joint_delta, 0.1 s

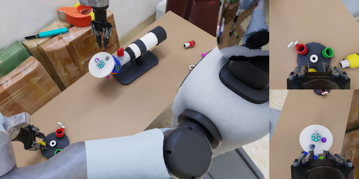R joints -129 -75 86 63 54 -19 -73, 535 -10 700, -19 23 -95, 96 26 -12, 27. L joints 127 37 -55 -72 -27 -33 53, 438 423 531, -14 -23 -96, -87 50 0, 40. Camera -15 357 1415, 36 -37 -86, -72 -70 0

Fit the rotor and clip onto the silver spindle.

R504512501508502500501501 L500500500500500500500501
